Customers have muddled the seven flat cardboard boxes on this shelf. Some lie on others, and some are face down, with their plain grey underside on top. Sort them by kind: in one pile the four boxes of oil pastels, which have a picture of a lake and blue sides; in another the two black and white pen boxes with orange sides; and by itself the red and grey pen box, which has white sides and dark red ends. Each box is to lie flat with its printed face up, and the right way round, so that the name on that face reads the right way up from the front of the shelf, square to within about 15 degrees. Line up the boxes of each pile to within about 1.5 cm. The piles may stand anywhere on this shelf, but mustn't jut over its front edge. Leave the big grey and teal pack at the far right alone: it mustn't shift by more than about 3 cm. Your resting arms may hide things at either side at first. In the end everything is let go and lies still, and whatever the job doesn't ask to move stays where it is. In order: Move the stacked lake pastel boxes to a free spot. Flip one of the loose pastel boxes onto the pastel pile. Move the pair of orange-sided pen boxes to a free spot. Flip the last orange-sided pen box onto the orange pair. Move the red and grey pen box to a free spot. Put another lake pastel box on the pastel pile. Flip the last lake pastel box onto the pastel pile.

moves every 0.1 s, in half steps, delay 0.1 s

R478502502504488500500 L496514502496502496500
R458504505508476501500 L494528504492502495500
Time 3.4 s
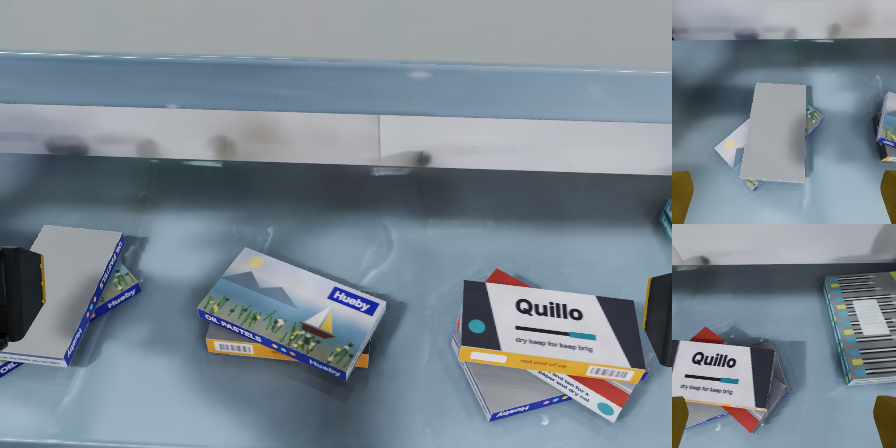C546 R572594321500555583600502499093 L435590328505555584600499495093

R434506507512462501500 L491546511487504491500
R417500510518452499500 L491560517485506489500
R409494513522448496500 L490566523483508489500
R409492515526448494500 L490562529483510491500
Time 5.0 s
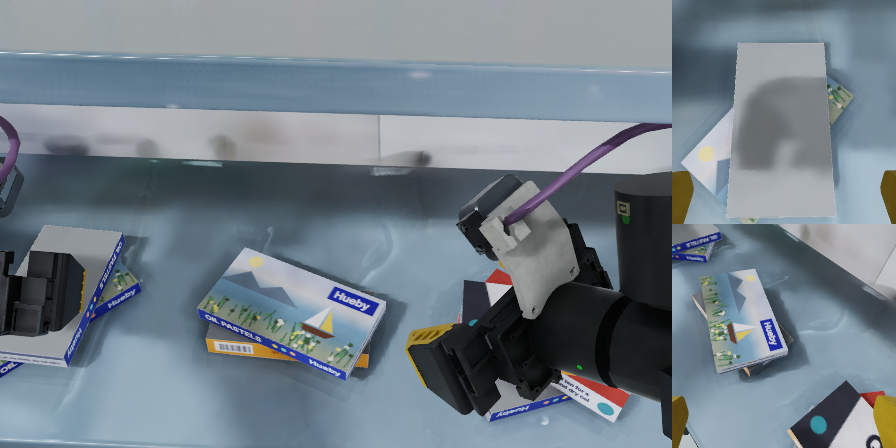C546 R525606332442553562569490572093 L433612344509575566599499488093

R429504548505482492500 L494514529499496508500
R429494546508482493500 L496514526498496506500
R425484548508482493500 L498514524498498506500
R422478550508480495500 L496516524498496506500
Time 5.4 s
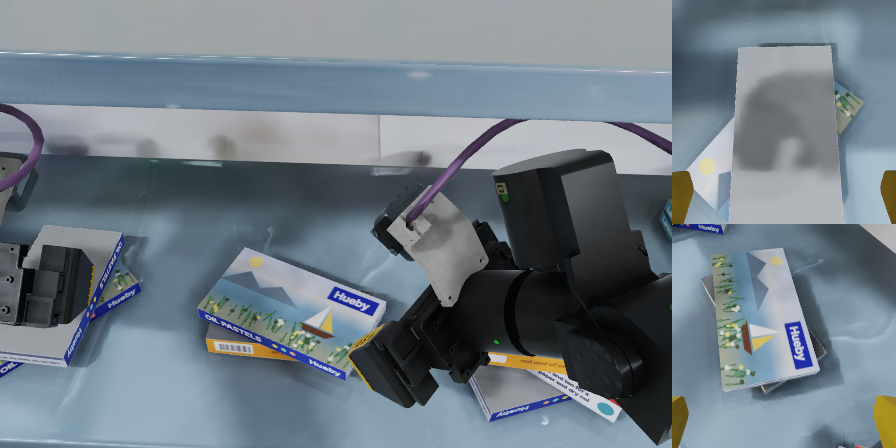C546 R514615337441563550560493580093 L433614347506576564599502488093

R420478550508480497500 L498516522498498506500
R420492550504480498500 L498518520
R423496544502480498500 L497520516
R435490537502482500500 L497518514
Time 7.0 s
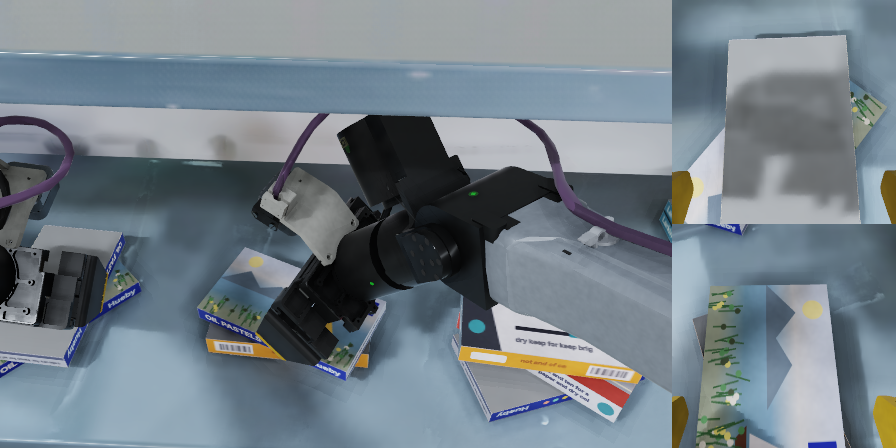C546 R495625350440573533545497589093 L433621350504579561599504488093

R482496499502494504500 L500508504
R482492499504494506500 L500504504
R482490499504494506500
R484490501504494506500
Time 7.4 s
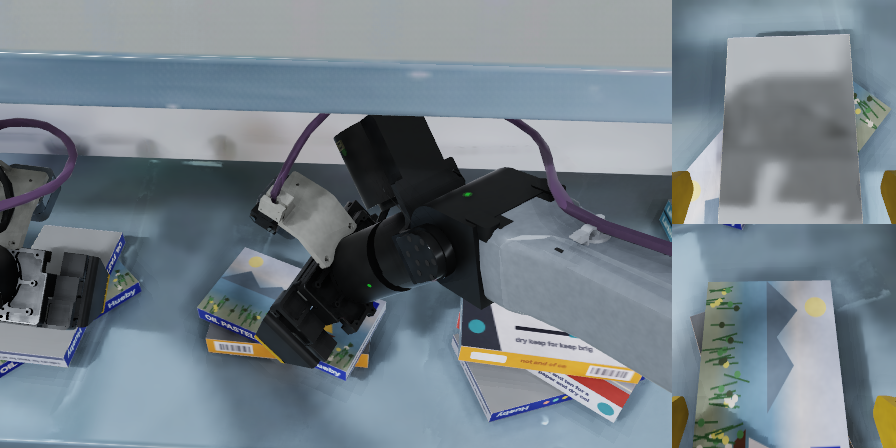C546 R494626350440574532545498589093 L433622351504579561599504489093

R484492499502494504500
R486492499502494504500
R488494499502496504500
R492494503
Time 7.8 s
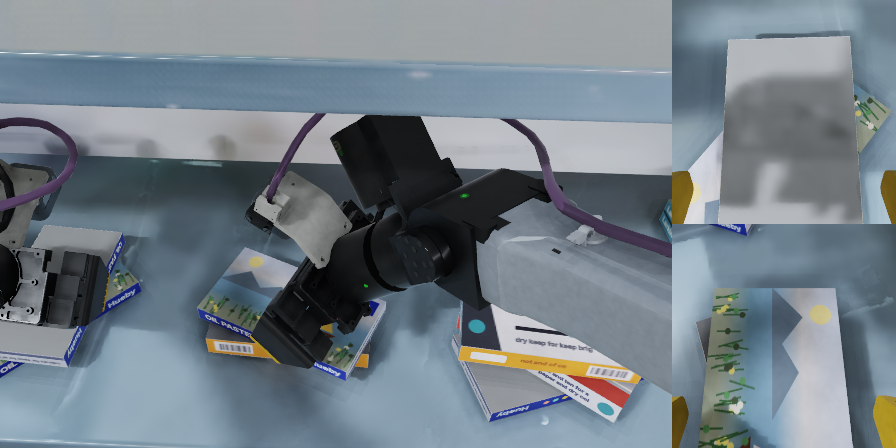C546 R493626350439573531543498590093 L433622351504579561599504489093

R496496502
hold
hold
hold
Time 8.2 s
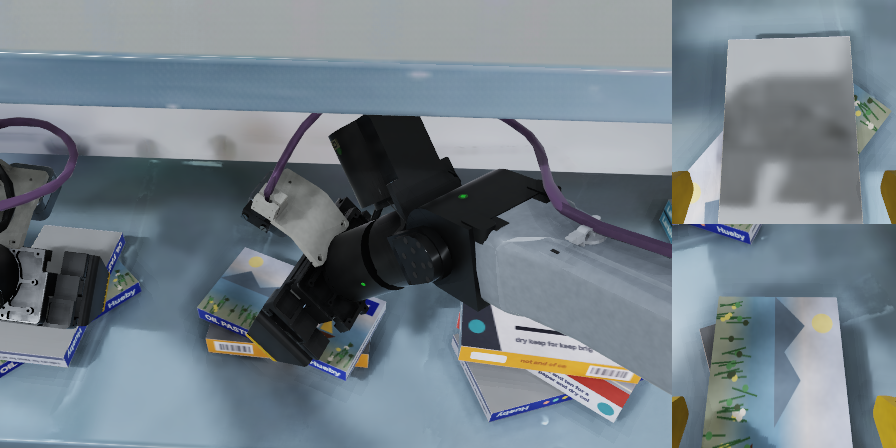C546 R492625350438571532543497590093 L433622351504579561599504489093

hold
R502502500
R502506502498500498500
R500514502496500496500
R500522502494500496500
R500516502494500496500
R500514502
R500514502496500496500
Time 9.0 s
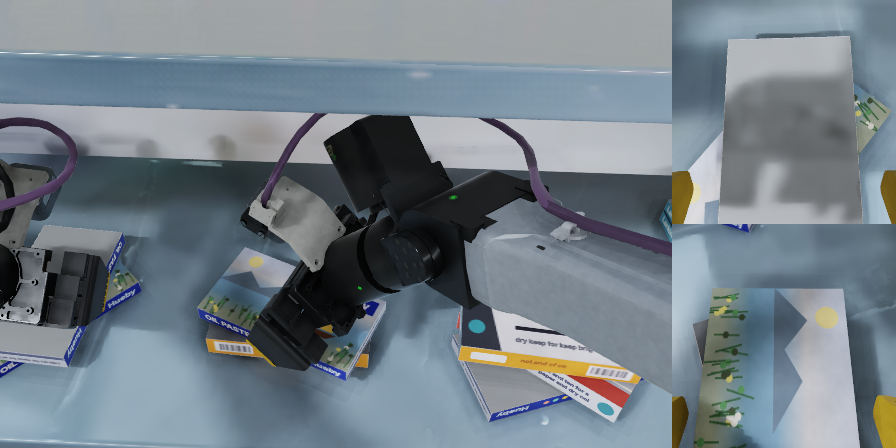C546 R492628350439573530542499591093 L433622351504579561599504489093

R500516502
R502512502
R502510502496502498500
R502514502496502496500
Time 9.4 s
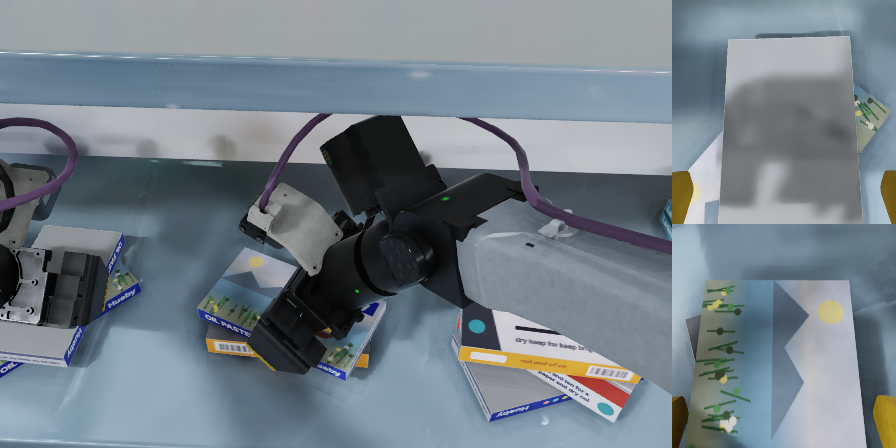C546 R492630350440575528542500591093 L433622351504579561599504489093

R502514502
R502510502
hold
hold
